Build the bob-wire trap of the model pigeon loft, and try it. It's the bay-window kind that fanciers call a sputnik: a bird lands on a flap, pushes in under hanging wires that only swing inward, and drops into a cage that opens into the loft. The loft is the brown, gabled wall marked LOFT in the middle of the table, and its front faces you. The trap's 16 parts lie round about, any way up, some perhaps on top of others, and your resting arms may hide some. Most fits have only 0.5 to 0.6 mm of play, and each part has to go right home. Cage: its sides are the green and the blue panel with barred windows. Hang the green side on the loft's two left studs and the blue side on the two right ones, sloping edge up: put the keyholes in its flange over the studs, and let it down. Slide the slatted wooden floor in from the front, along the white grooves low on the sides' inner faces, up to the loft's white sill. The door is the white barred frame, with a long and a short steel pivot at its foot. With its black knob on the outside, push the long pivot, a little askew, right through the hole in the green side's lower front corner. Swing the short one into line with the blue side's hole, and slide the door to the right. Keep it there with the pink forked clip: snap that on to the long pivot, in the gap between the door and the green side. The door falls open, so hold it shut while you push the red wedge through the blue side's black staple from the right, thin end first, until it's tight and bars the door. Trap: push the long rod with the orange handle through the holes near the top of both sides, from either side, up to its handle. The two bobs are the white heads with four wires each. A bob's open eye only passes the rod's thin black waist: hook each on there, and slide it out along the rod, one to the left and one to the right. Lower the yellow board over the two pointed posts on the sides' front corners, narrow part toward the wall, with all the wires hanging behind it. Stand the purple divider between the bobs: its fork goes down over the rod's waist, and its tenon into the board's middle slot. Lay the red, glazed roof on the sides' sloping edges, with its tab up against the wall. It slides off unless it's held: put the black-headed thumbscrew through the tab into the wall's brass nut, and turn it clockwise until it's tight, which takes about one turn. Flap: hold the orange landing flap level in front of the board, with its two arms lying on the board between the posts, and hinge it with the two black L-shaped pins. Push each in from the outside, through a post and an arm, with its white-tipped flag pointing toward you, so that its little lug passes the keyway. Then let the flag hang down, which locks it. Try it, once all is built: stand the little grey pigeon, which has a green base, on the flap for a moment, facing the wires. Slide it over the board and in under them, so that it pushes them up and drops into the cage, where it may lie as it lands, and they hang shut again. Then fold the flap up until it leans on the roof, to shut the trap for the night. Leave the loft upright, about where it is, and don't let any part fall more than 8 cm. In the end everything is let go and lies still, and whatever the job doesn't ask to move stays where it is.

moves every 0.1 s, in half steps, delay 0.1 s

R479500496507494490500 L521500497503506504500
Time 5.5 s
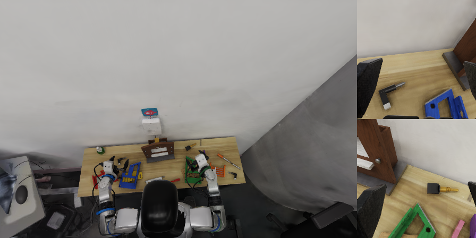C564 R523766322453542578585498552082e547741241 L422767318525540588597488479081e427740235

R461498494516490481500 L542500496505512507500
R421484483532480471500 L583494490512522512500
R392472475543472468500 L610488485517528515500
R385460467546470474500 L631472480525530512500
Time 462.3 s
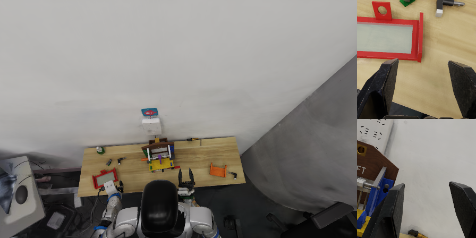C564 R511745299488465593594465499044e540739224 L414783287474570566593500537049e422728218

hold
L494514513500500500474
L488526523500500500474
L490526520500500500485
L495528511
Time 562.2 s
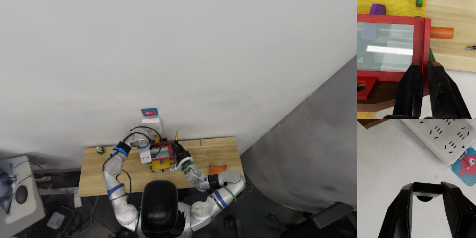C564 R497721324452523585433428482027e558697279 L461744319502600493401501484006e436694290

R471524486489488504490
R477520488489490504490
R475520488489492504490
R475520488489492504490
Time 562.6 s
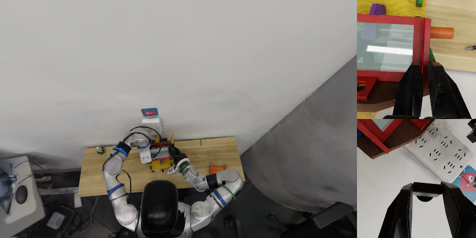C564 R492726322447530579435426484027e556699280 L461744319502600493401501484006e436694290

R476518486491490504490
R479518488490492502490
R477518484492490503490
R475518483491490504490e496520503
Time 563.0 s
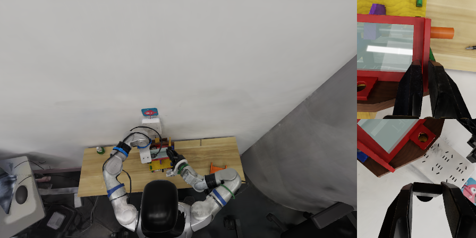C564 R490731319443534575436424486027e555701281 L461744319502600493401501484006e436694290

R477520484491490504490
R472516484491490504490
R471510486492490503490
R475514483491490504490
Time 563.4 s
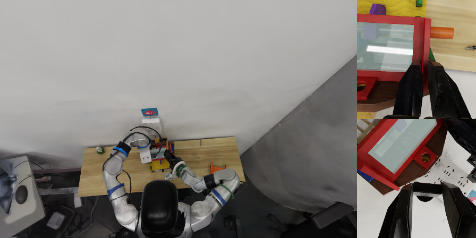C564 R486735316440538570437423488027e554704282 L461744319502600493401501484006e436694290

R476514481491490504490
R474514480491490504490
R472514479491490504490
R477516479491490504490
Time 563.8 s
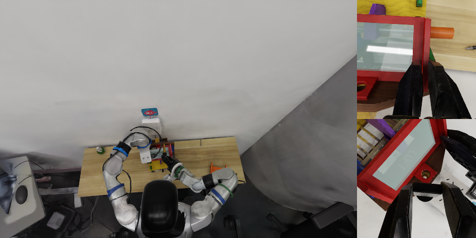C564 R484738314436541565438422489027e553705282 L461744319502600493401501484006e436694290

R477516479491490504490
R477516479489490504490
R473516478489490504490e496522498
R481508484494492504490e499518497
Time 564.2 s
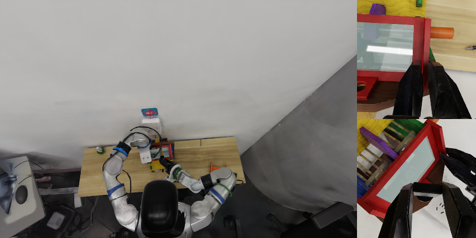C564 R481743310433546559439421492027e552708283 L461744319502600493401501484006e436694290

R487498494498494504490
R488484501504496504490
R491486500
R491488500
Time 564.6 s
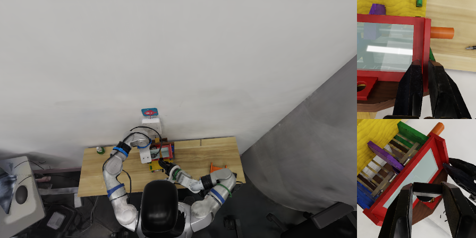C564 R480743309432546558439421492027e552709282 L461744319502600493401501484006e436694290

R491488500
R493488501
R496492500
R496496498
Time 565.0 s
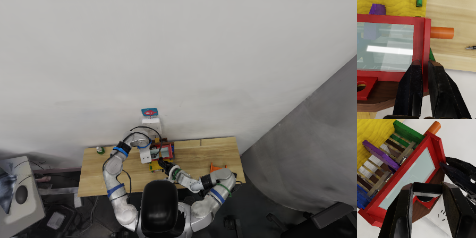C564 R479742310432544558441420491027e552709283 L461744319502600493401501484006e436694290

hold
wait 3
R495498506 L501498498
R489496513502500501490 L501496498
R490498520 L499498497
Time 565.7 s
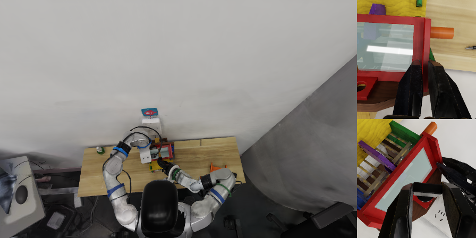C564 R478741310430543558442420489027e552709283 L461744319501600494401500484006e436693290

R496504525
R501504525 L500502500e506484501
R500504522 Le511484501
R500502518 L497506501
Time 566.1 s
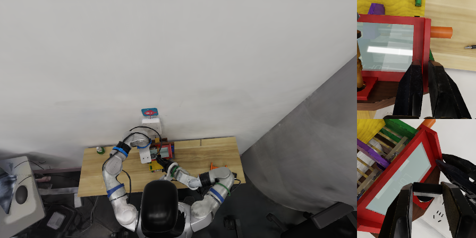C564 R477741314430543558441420489027e551708284 L461744319501600494401500485006e437692290

R500502518 L499504502
R499502520
R499502520
R502502514
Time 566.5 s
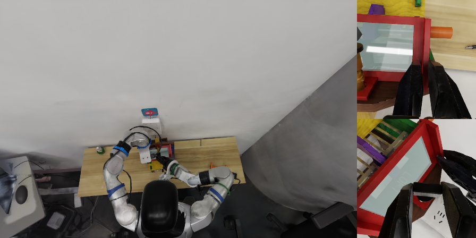C564 R477741316431543558441420489027e550708284 L461744319501600493401500485006e437692290

R503502508
R502502505
R504500506
R502500505
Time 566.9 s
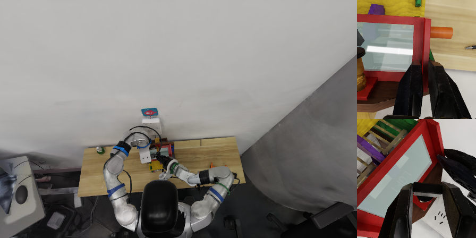C564 R476741316430543558441420489027e550708285 L461744319501600493401500485006e437692290

R502500505
R502500505
R503500504
hold
